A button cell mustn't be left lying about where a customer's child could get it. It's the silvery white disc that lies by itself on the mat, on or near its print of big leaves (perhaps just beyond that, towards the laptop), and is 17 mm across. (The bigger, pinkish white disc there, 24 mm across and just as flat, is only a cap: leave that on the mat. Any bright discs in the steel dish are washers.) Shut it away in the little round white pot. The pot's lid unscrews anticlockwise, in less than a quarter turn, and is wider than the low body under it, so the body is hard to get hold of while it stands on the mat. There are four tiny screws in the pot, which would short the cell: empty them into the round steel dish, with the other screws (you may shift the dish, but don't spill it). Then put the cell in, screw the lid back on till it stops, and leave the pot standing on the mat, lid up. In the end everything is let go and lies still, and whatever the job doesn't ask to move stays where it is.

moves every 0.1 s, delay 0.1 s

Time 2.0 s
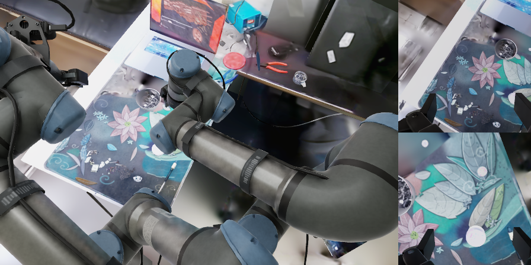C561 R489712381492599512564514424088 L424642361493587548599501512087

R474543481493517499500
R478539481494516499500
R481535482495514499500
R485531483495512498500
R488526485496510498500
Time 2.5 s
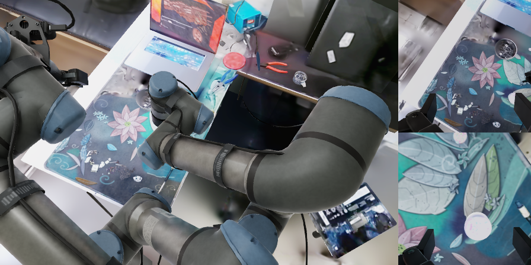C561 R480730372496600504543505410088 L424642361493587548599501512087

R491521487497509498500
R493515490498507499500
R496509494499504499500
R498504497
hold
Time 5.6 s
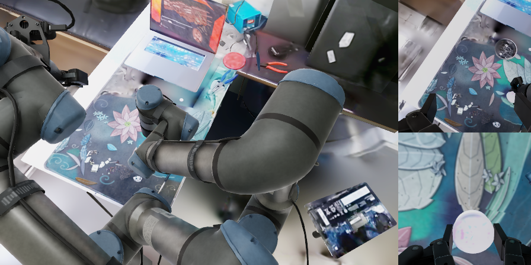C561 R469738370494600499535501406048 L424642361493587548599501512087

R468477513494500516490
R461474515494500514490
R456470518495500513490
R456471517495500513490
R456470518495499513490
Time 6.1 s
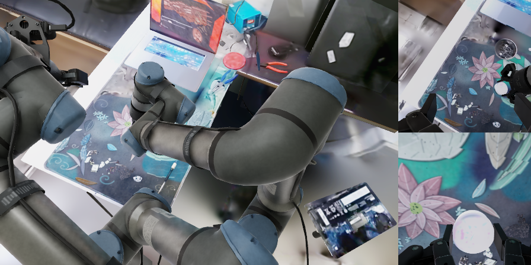C561 R451725377471595491534501406048 L424642361493587548599501512087

R456471518494499513490
R456470517494499513490
R456471517495500513490
R472482511497500508490
R489493505499500503490
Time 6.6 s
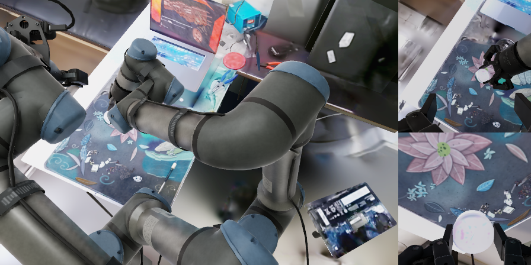C561 R432712384453587483535500406048 L424642361493587548599501512087

hold
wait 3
L500501501
L499505502499503500500
L498511505498506499500
L497517508497510498500
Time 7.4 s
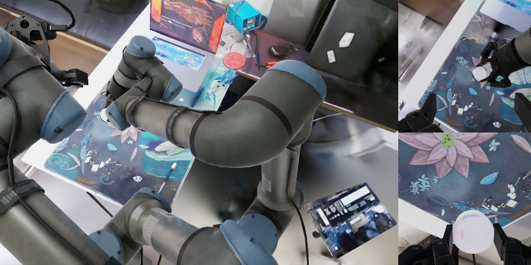C561 R432712384453587483535500406048 L424644362494588548600501509087

L496522511497512497500
L496527512496515496500
L496532513496518496500
L497535514497520495500
L497538515498522494500
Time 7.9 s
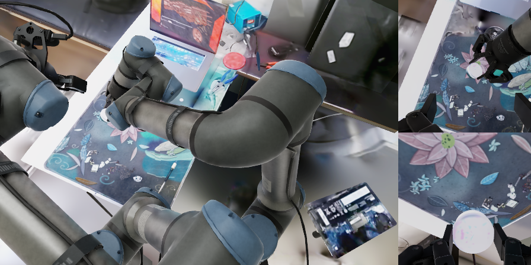C561 R432712384453587483535500406048 L422656368511590542599496484087

L498540515499523493500
L499542514500524492500
L500543513502524492500
L501544513504524491500
L502544513506523490500
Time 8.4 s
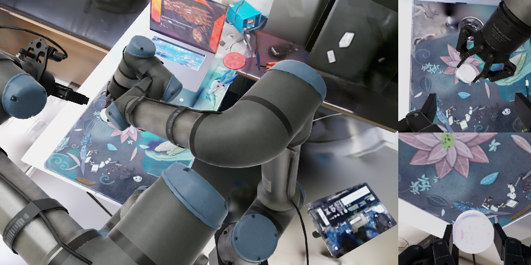C561 R432712384453587483535500406048 L421675374536587534585485449087

L503543511507522489500
L504542510508521489500
L505540509510520490500
L506538508511519490500
L507536507512517490500
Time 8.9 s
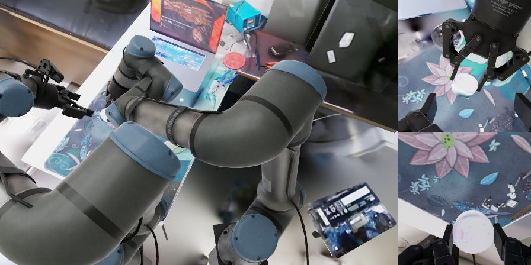C561 R432712384453587483535500406048 L423694379560574530560483422087

L507534506512515490500
L507531506512512490500
L506528505512510491500
L506525504511509492500
L505522503511507493500
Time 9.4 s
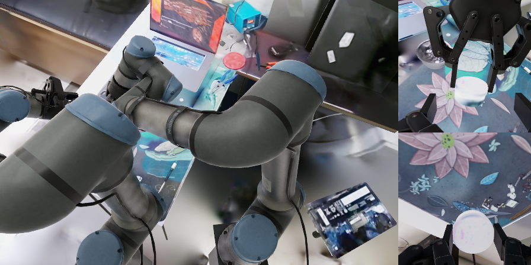C561 R432712384453587483535500406048 L426707382575559529541492409087

L505518502509506494500
L504514502508504495500
L503510501505503497500
L502506501503501498500
L501503500
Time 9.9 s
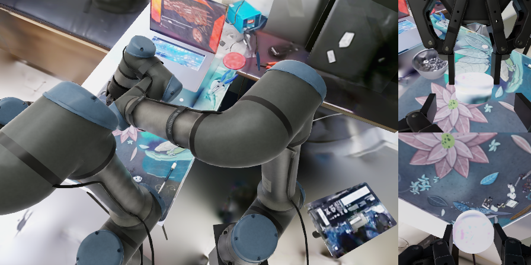C561 R432712384453587483535500406048 L428713382581551530535500406087

hold
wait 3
L501501501
L502502501
L503503501
L503503501
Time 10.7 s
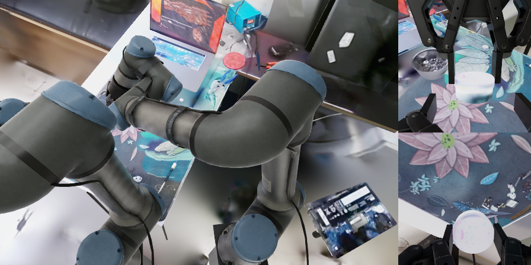C561 R432712384453587483535500406048 L428714383581550530535500406087

L503503501
L503502501
L503502501
L503502501
L502502501
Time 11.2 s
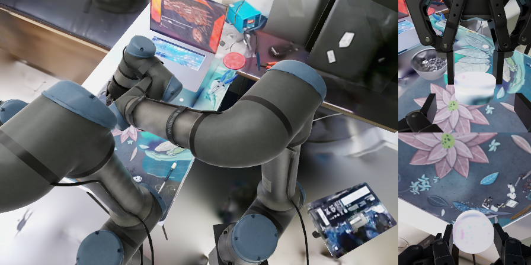C561 R432712384453587483535500406048 L429715383581550530535500406087

L502502501
L502502501
L502501501
L503501501500500500475
L503501501500500500475
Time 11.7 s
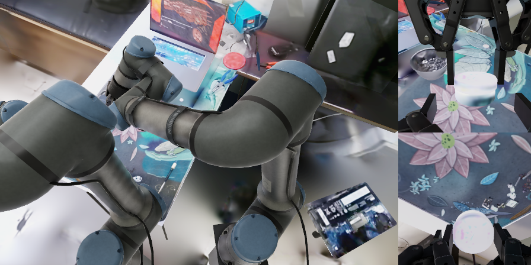C561 R432712384453587483535500406048 L430716383581550530535500406086

L503501501500500500477
L502501501500500500492
L502501501
L501500500500500500460
L501500500500500500460
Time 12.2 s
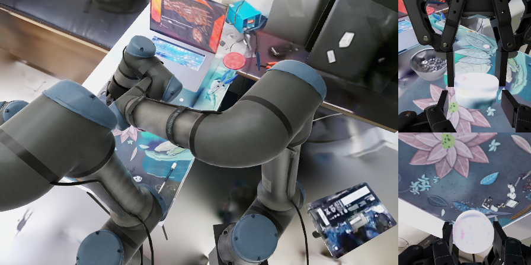C561 R432712384453587483535500406048 L431717384581550530535500406061

L501500500500500500460
L500500500500500500460
L500500500500500500460
L500500500500500500460
hold
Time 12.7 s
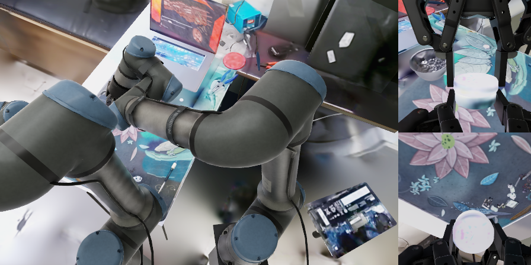C561 R432712384454587483535500406048 L431717384581550530535500406046

hold
R499500500511480504490
R499500500521460508490
R499500500530445511490
R499500500530445511490
R500500500530445511490
R500500500530445511490
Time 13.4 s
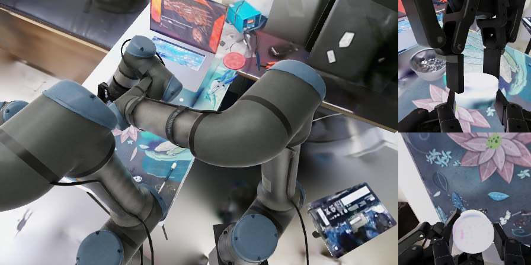C561 R432712384453587483584538462048 L431717384581550530535500406046

R503495500521461507490
R505490501512478504490
R515472505504492501490
R523458508503494501490
R518466508502497501490
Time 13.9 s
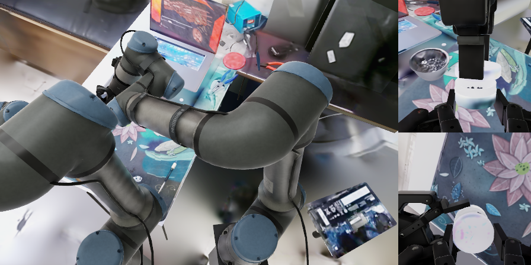C561 R437704386453587482587548506048 L431717384581550530535500406046

R508486503
hold
hold
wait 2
R506514496500501496490
R521546485503501488490
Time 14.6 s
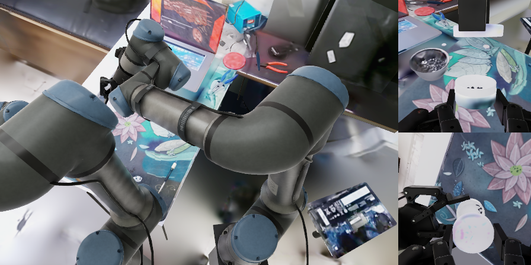C561 R439701386453587483587548507048 L431717384581550530535500406046

R544584469506501478490
R567604459510500472490
R581600457512500470490
R580579465512499474490
R558549477509499482490
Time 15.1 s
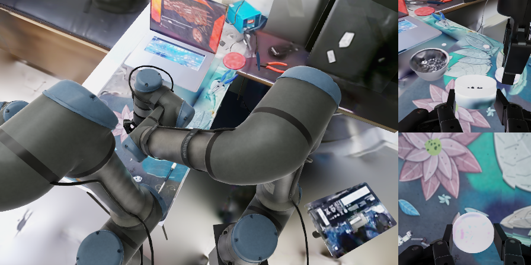C561 R468741370491600497599509510048 L431717384581550530535500406046

R528521490504500492490
R506504498
hold
hold
hold
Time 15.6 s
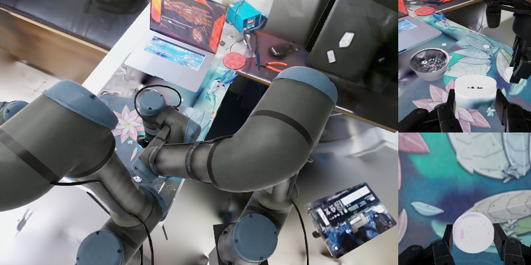C561 R475747368498600501599501511048 L431717384581550530535500406046

hold
R500502500
R500504500
R500506500
R500507500
R500505500
R501503500
hold
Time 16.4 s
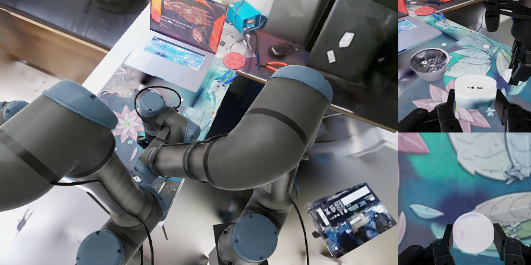C561 R475748368498600501599502511048 L431717384581550530535500406046

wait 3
R501501504500499500490
R503501509
R502501508
R502501507
R501501506
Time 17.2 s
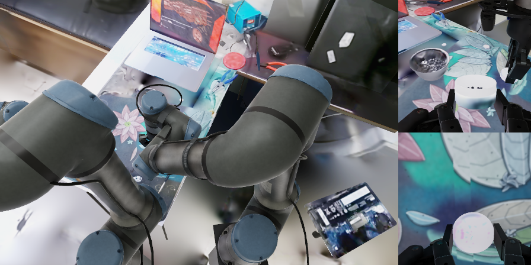C561 R476749370498600501599502511048 L431717384581550530535500406046

R501502506
R500503502
R500503500
hold
R500500500501500500517
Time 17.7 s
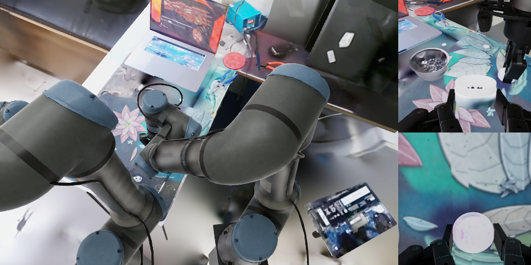C561 R476750372498600501599502511048 L431717384581550530535500406046

R500500500501500500517
R500500500500500500517
R500500500500500500513
R500499500
hold
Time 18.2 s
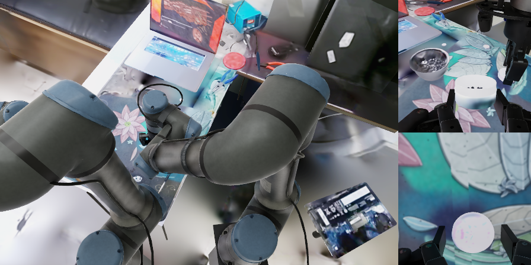C561 R476750372498600501599502511065 L431717384581550530535500406046

R500493500
R500488500
R499481500
R499479500
R499482500500500501483
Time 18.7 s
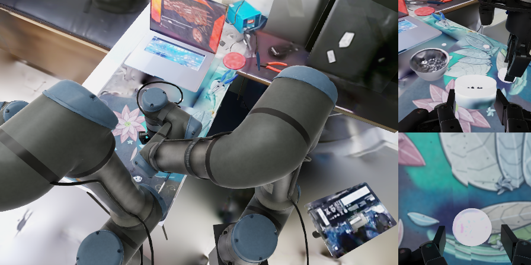C561 R476745372498600501599501511065 L431717384581550530535500406046

R499488501500500501483
R500495501500500500483
R500497501
hold
hold
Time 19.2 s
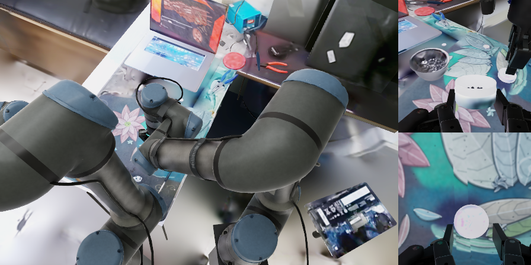C561 R476742372498600501599502511048 L431717384581550530535500406046

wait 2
R500499512
R503500545
R512504588
R529509621
R547515629
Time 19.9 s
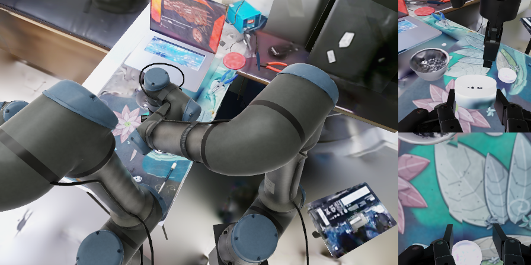C561 R479742398498600502599502511048 L431717384581550530535500406046

R557518614
R546515576
R524509534
R506503508
hold
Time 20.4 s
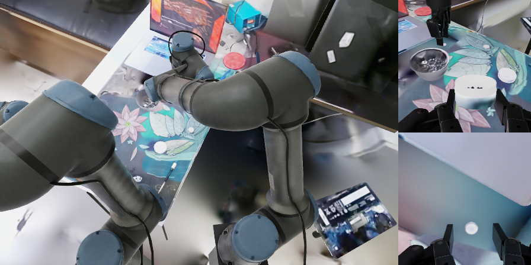C561 R495747430498600502599502511048 L431717384581550530535500406046

hold
R501502499
R501502499
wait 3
L504502510
L515509535501499499490
L534517567502499496490
L555522586503499493490
L571521587503500491490
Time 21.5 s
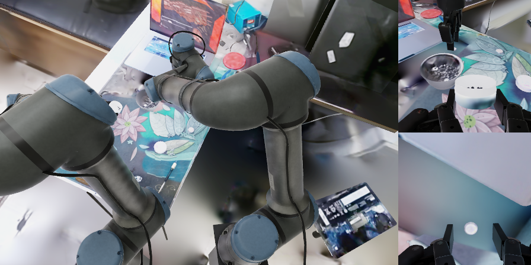C561 R496747430498600501599502511048 L441722404583546532536500407046

L574517570503501491490
L557511545502502493490
L528505519501501496490
L507502505
hold
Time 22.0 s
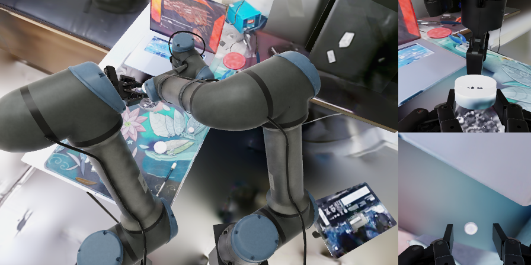C561 R496747430498600501599502511048 L462726423587538532535500406046

hold
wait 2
L500500500517507506490
L499500500535515512490
L499500500551522518490
L499499500553523519490
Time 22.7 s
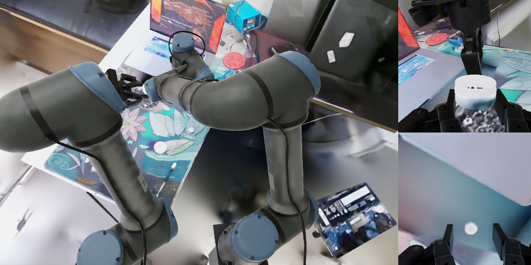C561 R496747430498600501599502511048 L462726423587537532518536409046

L500500500555523520490
L500500500555523520490
L500499500555523520490
L499498501555524520490
L500499500555524520490
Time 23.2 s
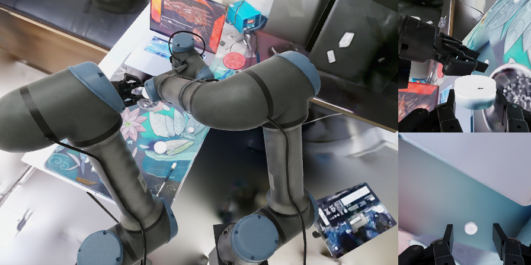C561 R496747430498600501599502511048 L462727423587537533471592472046

L499499500555524520490
L500500500553522519490
L500500500551522518490
L500500500548521517490
L500500500546520517490
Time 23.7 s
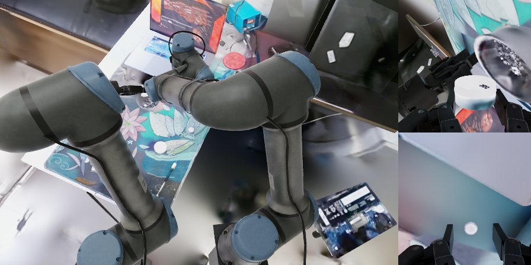C561 R496747430498600501599502511048 L462726423587537532451565558046

L500500500542518515490
L500500500540517514490
L500499500535515512490
L499500500531513511490
L499500500522509508490
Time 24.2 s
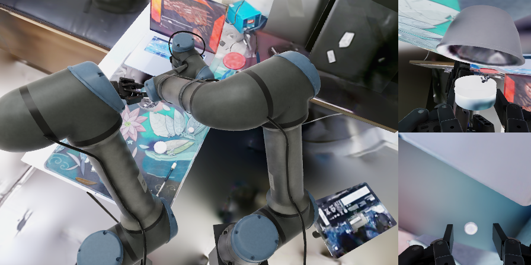C561 R496747430498600501599502511048 L462726423587537532463507592046

L500500500514506506490
L500500500506503503490
hold
hold
hold
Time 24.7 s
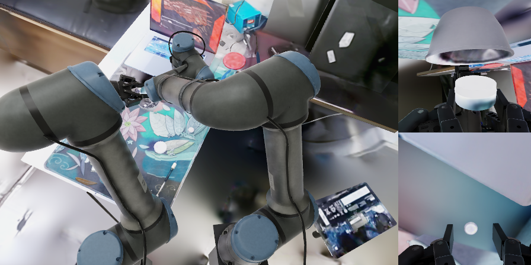C561 R496747430498600501599502511048 L462727423587537532468494594046

hold
L500499501480491493490
L500499501460483486490
L500500500445476480490
L500500500446477480490
L500500500446476480490
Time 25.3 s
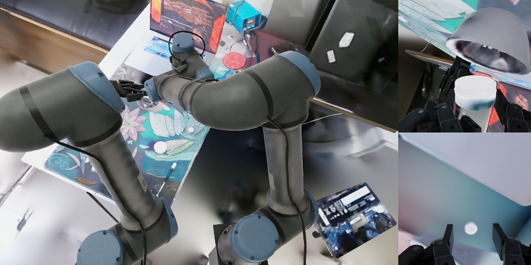C561 R496747430498600501599502511048 L462727423587537532452552571046

L500499500445476481490
L500500500445476481490
L500500499445477480490
L500500499446477480490
L500500500445476480490
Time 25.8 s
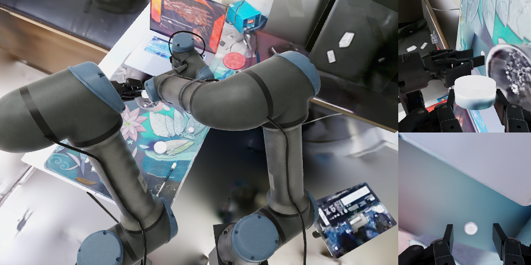C561 R496747430498600501599502511048 L462726423587537532466593485046

L500500501445476481490
L500500500445476480490
L500500500446477480490
L500499500446477480490
L500500500445477481490
